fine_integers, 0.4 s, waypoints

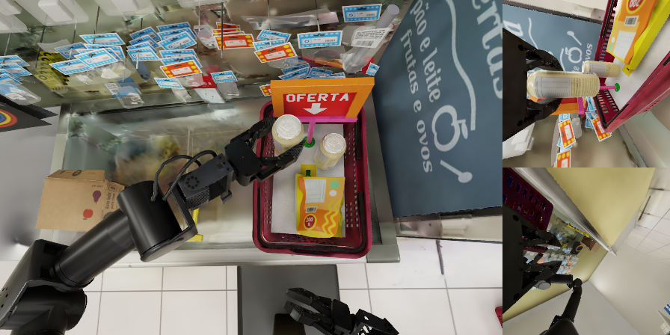R 110 -10 117, 38 92 11, -57 14 81, 34. L 504 -28 341, 56 -77 -31, 81 59 0, 64. Camera 296 -6 882, 24 12 -96, -1 -99 -13
10995,-974,11650,-1868,17051,16821,3433,50435,-2786,34110,8839,17257,-6391,6374

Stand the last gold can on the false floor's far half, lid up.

10973,-985,11633,-1888,17076,16807,3526,51094,-4006,26950,8839,17240,-6408,2318
